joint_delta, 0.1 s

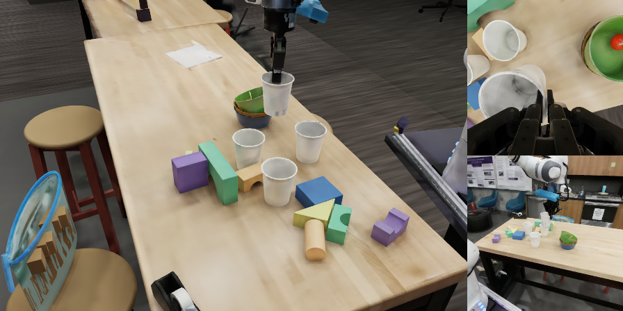R joints 0 -4 -19 -118 7 115 -9, 516 -146 201, 2 13 -99, -22 -97 -13, 7. Camera 789 771 653, -14 -80 -59, -98 18 0

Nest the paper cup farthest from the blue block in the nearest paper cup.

R502418517410468521546493
